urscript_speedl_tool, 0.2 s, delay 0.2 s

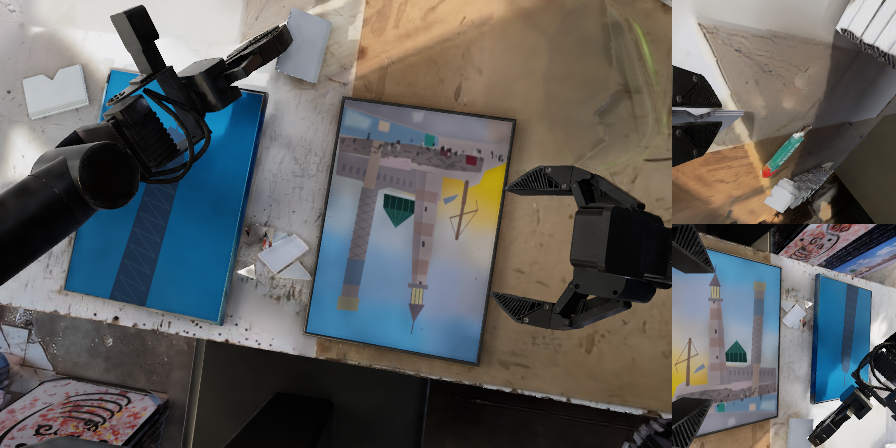R 101 641 24, -67 74 11, 16 0 99, 103. L -165 814 322, 61 47 64, 72 -67 -20, 12. Camera 850, -10 99 7, 99 10 0

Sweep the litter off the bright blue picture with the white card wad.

speedl(in_tool([0.000, 0.000, 0.000, 0.00, 0.00, 0.00]), a=5) # right
rq_move(0) # right
speedl(in_tool([0.089, 0.034, -0.170, -0.01, 0.04, 0.01]), a=5) # left
rq_move(115) # left
